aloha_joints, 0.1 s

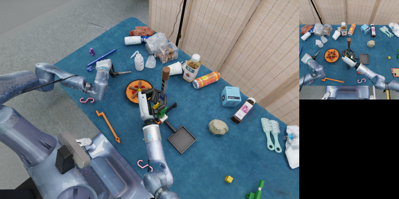R joints 40 -90 31 -97 -103 37 -113, 451 -13 257, 97 -4 -25, 4 100 0, 13, tips -6 97 110, -21 114 140, -24 79 88, -41 80 80, -57 82 66. L joints -42 -110 -55 -77 4 97 61, 437 351 36, 36 -21 -91, 49 87 0, 20, tips 0 98 118, 19 116 147, 19 78 80, 37 82 73, 54 83 64. Camera 181 -221 850, 32 34 -89, 73 -68 0
[-0.728, -1.912, -0.958, -1.348, 0.074, 1.689, 1.068, 0.21, 0.000, 0.098, 0.118, 0.019, 0.116, 0.147, 0.019, 0.078, 0.080, 0.037, 0.082, 0.073, 0.054, 0.083, 0.064, 0.705, -1.576, 0.545, -1.699, -1.790, 0.651, -1.980, 0.14, -0.006, 0.097, 0.110, -0.021, 0.114, 0.140, -0.024, 0.079, 0.088, -0.041, 0.080, 0.080, -0.057, 0.082, 0.066]

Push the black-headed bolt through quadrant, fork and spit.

[-0.699, -1.844, -0.954, -1.559, 0.084, 1.741, 1.094, 0.00, 0.000, 0.098, 0.118, 0.019, 0.116, 0.147, 0.019, 0.078, 0.080, 0.037, 0.082, 0.073, 0.054, 0.083, 0.064, 0.705, -1.576, 0.545, -1.699, -1.790, 0.651, -1.980, 0.00, -0.006, 0.097, 0.110, -0.021, 0.114, 0.141, -0.024, 0.079, 0.088, -0.041, 0.080, 0.079, -0.057, 0.083, 0.066]
